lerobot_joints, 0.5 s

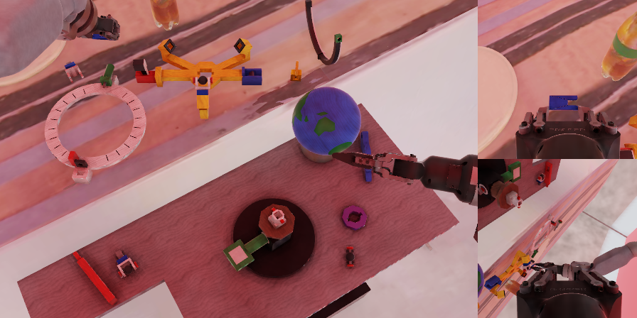R joints 31 33 -95 94 -58 21 47, 478 -60 197, 10 98 -17, -51 20 84, 23. L joints 141 56 -55 -50 -145 35 -6, 748 438 61, 48 9 -87, 13 -99 -3, 50. Camera 99 29 882, 45 8 -89, 18 -98 0
{"right_j1.pos": 30.7, "right_j2.pos": 33.3, "right_j3.pos": -94.5, "right_j4.pos": 93.5, "right_j5.pos": -57.5, "right_j6.pos": 21.5, "right_j7.pos": 47.1, "right_grip.pos": 23, "left_j1.pos": 141.3, "left_j2.pos": 56.1, "left_j3.pos": -55.5, "left_j4.pos": -49.6, "left_j5.pos": -145.0, "left_j6.pos": 34.7, "left_j7.pos": -5.6, "left_grip.pos": 49}

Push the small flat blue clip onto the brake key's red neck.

{"right_j1.pos": 30.7, "right_j2.pos": 33.3, "right_j3.pos": -94.5, "right_j4.pos": 93.5, "right_j5.pos": -57.5, "right_j6.pos": 21.5, "right_j7.pos": 47.1, "right_grip.pos": 22, "left_j1.pos": 121.2, "left_j2.pos": 51.5, "left_j3.pos": -47.6, "left_j4.pos": -78.6, "left_j5.pos": -118.9, "left_j6.pos": 23.1, "left_j7.pos": 5.3, "left_grip.pos": 8}
